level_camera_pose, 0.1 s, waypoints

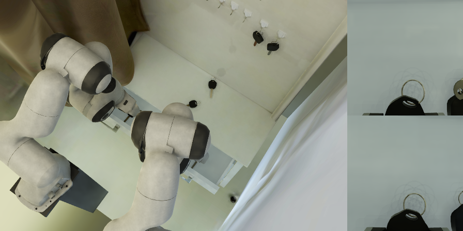R 53 1736 379, 9 99 5, 82 -4 -57, 34. L -227 1733 574, 5 100 8, 82 0 -57, 32. Camera 1781, 0 96 29, 100 0 0
R513934345509599505582496443034 L443933393505600508582500443032

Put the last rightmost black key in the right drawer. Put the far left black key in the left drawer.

R513937345506600508582500443005 L443937394506600508582500443004
